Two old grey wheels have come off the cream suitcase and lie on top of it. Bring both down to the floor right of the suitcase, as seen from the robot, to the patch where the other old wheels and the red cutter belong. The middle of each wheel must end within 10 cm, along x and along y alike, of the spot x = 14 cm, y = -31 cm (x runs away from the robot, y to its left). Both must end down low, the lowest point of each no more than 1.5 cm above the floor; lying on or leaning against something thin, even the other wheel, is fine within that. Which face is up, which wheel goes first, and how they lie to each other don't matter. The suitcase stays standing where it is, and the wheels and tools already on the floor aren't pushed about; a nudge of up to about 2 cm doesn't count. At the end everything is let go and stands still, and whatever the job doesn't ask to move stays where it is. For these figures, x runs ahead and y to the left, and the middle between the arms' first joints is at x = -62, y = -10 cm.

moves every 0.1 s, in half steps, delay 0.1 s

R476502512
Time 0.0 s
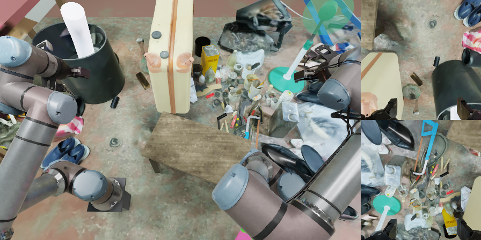C561 R626661384501588547400500502087 L399657389504586550400502505088

R450502522
R408504542500498500500
R375508559498494500500
R343510572498490500500
R321510582496486499500
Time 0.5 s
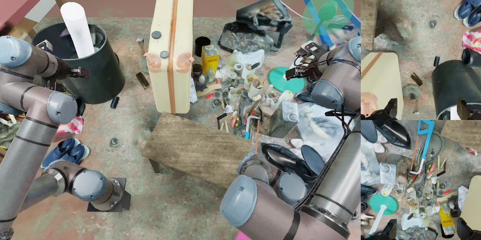C561 R617661388501588547400500501087 L399657389504586550400502505088

R307508588496482499500
R299508591494480499500
R295508592494476497500
R293510592492474497500
R291510592492470497494
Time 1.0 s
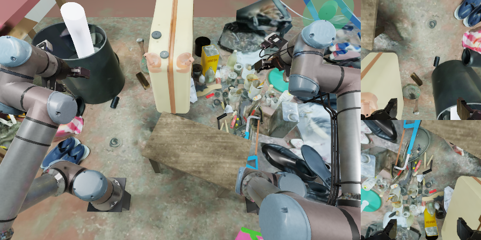C561 R589663401497590544400500492087 L399657389504586550400502505088

R289510591492468497494
R289510591492468499493
R289510591492468499490
R291510592492468499495
R290510594492468499500
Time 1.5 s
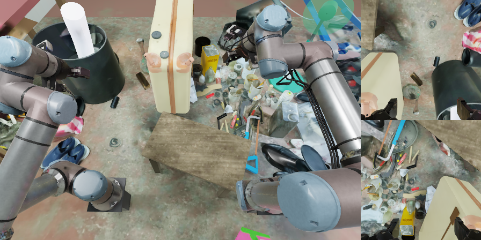C561 R558665415491592539403501476081 L399657389504586550400502505088

R291512592492470499500
R291514592492472499500
R291516592492476499500
R293518592494478499500
R299522589494484497500
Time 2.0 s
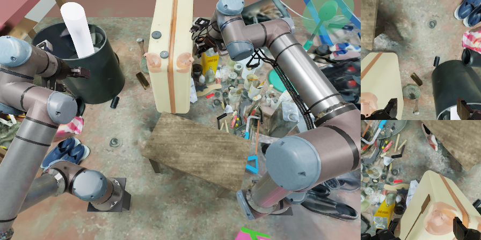C561 R527666429486593533408500461078 L399657389504586550400502505088

R306526586496486497500
R321528578498492500500
R334530572
R358530562
R376528555
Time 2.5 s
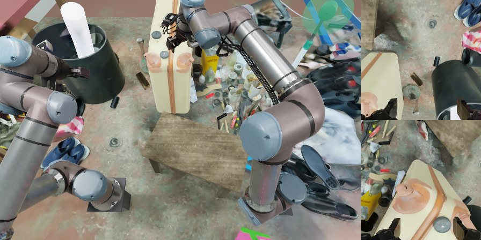C561 R499670442485594531410500455078 L399657389504586550400502505088

R400524545
R417522535
R443516525
R465510517
R480506509
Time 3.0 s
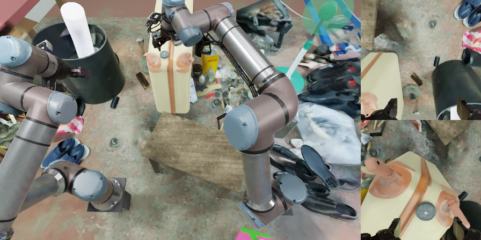C561 R484673448485594531411500455078 L399657389504586550400502505088

R491502505
R496502501
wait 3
R496520510
R495540517
R492564527
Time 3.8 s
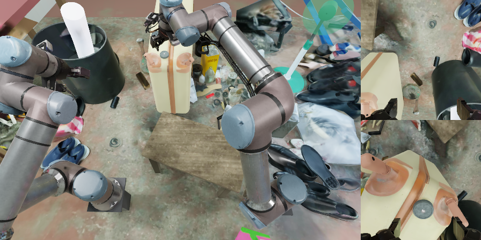C561 R483674449484594531411500455078 L399657389504586550400502505088

R491584533
R490588535
R491588533
R492574527
R492562523
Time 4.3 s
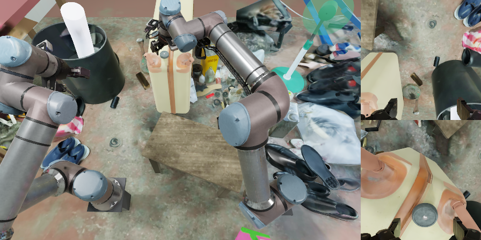C561 R481685454485594531411500455078 L399657389504586550400502505088

R495544515
R498530510
R499518506500500500460
R499512504500500500460
R500508502498500500460
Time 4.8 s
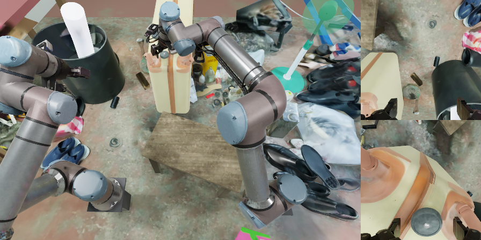C561 R480691456485594531411500455078 L399657389504586550400502505088

R500506502
R502504500498500500460
R502500500500500500460
R502500502500500500460
R502500502500500500460
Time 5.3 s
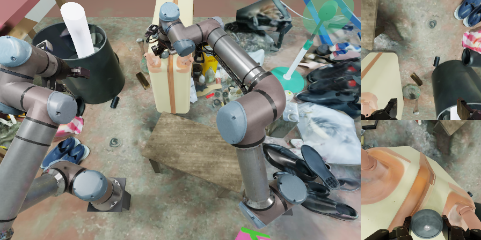C561 R480692456485594530411500455047 L399657389504586550400502505088

R502482500500500500460
R502464500
R511436496
R520414491
R531406485
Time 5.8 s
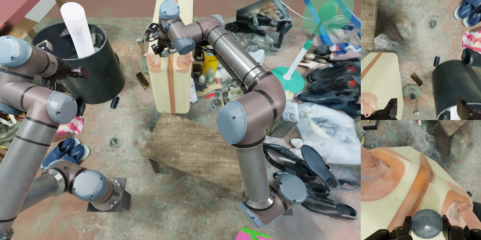C561 R480689456485594530411500455047 L399657389504586550400502505088

R540402480
R542414478
R542426480
R531446485
R522464489
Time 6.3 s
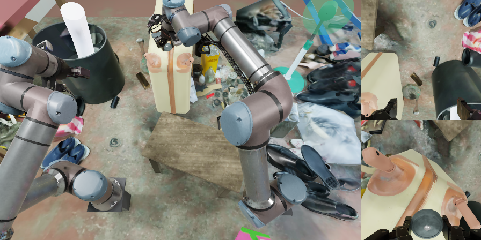C561 R486677453485594530411500455047 L399657389504586550400502505088

R513478494
R507486497
R504492499
R502494498
R502494498
R502494498
R502494500
R502494500
R502496500
R502496500
R502496500
R502496500
R502496500
R524492502
R548490502
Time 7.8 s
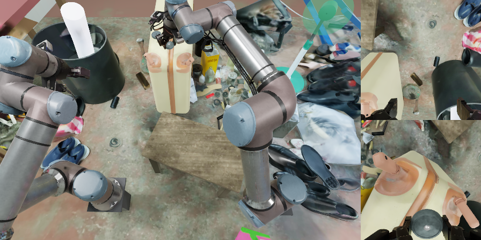C561 R488674452485594530411500455047 L399657389504586550400502505088

R590486505
R624484508
R660482512
R686480512
R703478513
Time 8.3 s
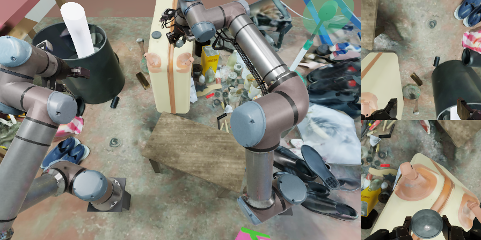C561 R502672453485594530411500455047 L399657389504586550400502505088

R712478514
R716486515500498500490
R718496515
R712528516500496500490
R704558515
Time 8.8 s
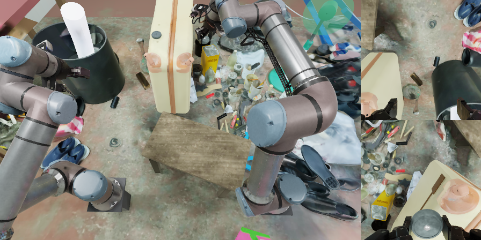C561 R534670456485594530411500455047 L399657389504586550400502505088

R670606515500496500490
R638644514500496500490
R589676512502494500490
R553698511
R521710507
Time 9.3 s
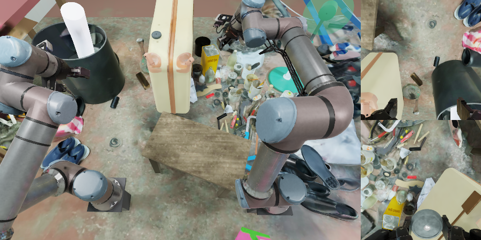C561 R557685458484594530412500453047 L399657389504586550400502505088

R499720506500496500490
R487726506498496500490
R481726505498494500490
R477728504
R475728504
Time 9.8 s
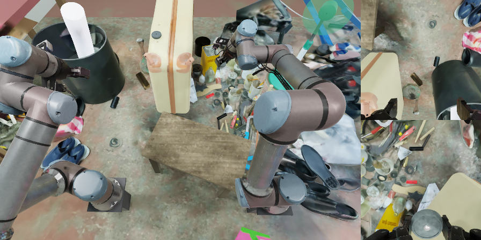C561 R558717460483594530413500451047 L399657389504586550400502505088

R475728504
R475728504
R475728504
R475728502500498500490
R475728502
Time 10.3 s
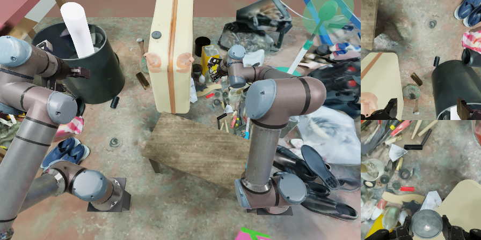C561 R555751461483594529414500449047 L399657389504586550400502505088

R475728502
R475726502
R475728502
R475726504
R475724506
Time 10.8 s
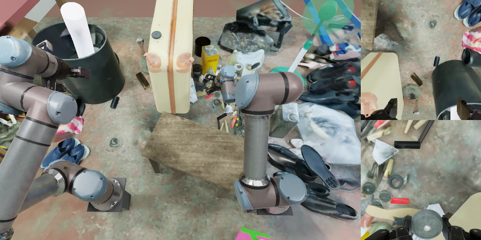C561 R551784462482594529414500449047 L399657389504586550400502505088

R477714504
R481704503
R486684502
R488666500
R492642499
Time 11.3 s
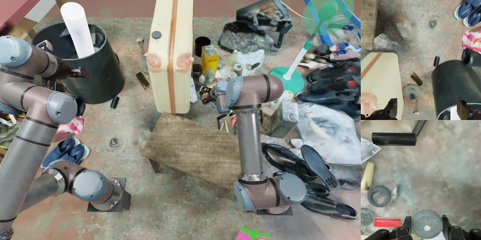C561 R548815463482594529414500449047 L399657389504586550400502505088

R494622497
R496598497
R498578498
R498552498
R498534498
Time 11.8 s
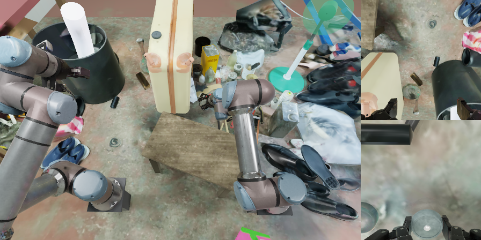C561 R548832463482594529414500449047 L399657389504586550400502505088

R498520498
R498512500
R498508500
R498506500
hold
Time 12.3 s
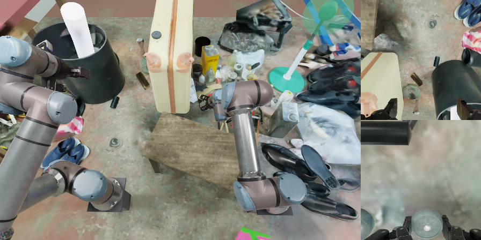C561 R548835463482594529414500449047 L399657389504586550400502505088

hold
hold
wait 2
R500498500500500500518
R500496500500500500518
R500496500500500500518
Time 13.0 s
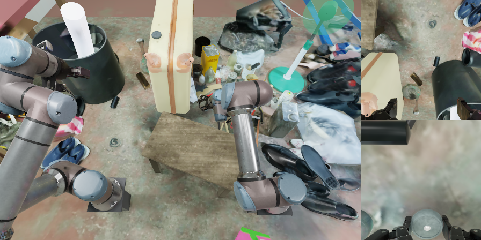C561 R547836463482594529414500449047 L399657389504586550400502505088

R500496500500500500518
R500496500500500500517
hold
hold
hold
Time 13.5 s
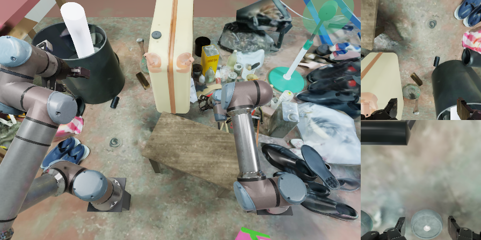C561 R547836462482594529414500449065 L399657389504586550400502505088

hold
hold
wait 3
R502482500
R502460500
R502420500
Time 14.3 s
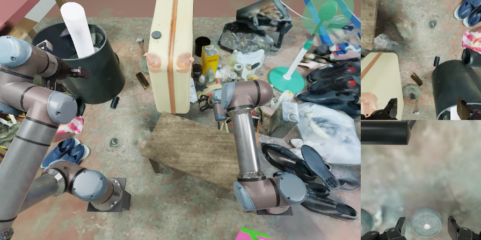C561 R547835462482594529414500449065 L399657389504586550400502505088

R504386501
R508348501
R512318504
R515298505
R519286505
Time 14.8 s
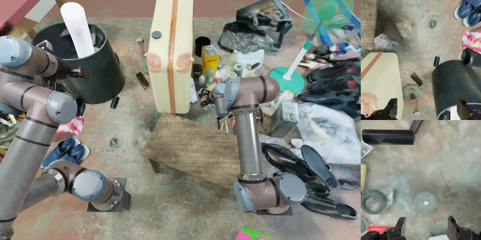C561 R548817463483594529414500449065 L399657389504586550400502505088

R521282505502500500504
R523280506
R523278508504500503508
R525278508506502503508
R525276508507502505509
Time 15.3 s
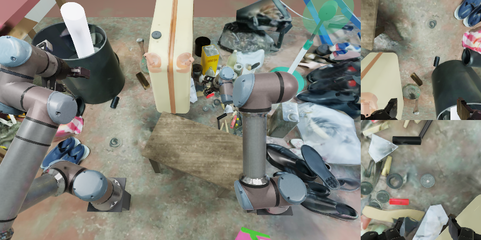C561 R551784464482594530414500449068 L399657389504586550400502505088

R525276508509502506507
R525276508511502506508
R525276508511502506506
R525276508513502506507
R525274510515502508506
